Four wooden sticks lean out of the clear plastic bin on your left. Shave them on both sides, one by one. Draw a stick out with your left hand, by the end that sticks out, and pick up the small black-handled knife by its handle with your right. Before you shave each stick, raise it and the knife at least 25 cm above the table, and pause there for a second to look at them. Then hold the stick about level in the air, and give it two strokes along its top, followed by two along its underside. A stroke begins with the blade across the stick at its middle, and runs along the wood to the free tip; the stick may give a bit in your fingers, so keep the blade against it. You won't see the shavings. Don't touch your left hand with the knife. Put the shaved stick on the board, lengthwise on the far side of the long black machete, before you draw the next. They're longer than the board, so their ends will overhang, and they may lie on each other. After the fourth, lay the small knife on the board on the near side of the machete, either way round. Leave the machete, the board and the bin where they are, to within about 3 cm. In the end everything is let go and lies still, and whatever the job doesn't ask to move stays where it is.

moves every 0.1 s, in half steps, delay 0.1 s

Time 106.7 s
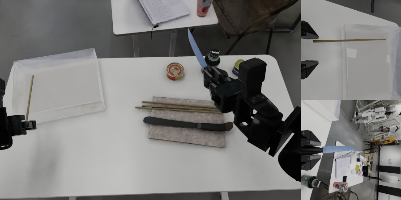C562 R542640347465535587593500537020e605644233 L404680322492593537598501519043e371594234

L483496497499490499500
L484496498499490499500
L484496498497490500500
L486496500497492500500
L490496501
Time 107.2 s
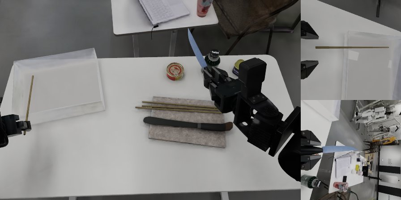C562 R542640347465535587593500537020e605644233 L400679321490594533596501526043e371594233

L492496500500496500500
L494496500
L497496503
L499498504
L499498504
L500498503
L500498503
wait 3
L500510506
L498522510
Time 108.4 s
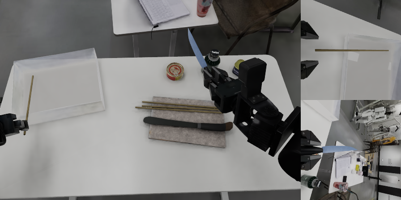C562 R542640347465535587593500537020e605644233 L399679321489594533596501529043e371594233

L496544510499500499490
L493558513499500499490
L493556510497500500493
L496548507
L497532503
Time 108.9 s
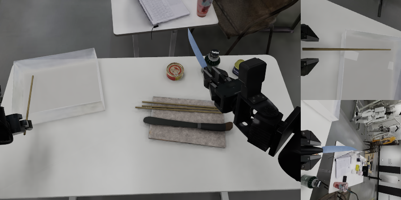C562 R542640347465535587593500537020e605644233 L398689326491594533596499529034e373597238

L499520499
L497510497499500501466
L497506497499500501466
L499504496500500500479
L499504496500500500495
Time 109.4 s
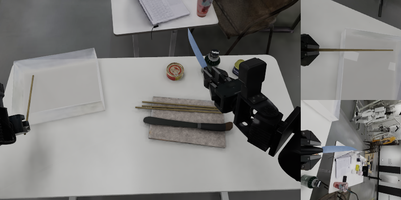C562 R542640347465535587593500537020e605644233 L397692326490594533596500529006e374598240

L499504496497500500495
L499504496497500500495
L501494493504500501495
L503484489510500504495
L504464482520500506495
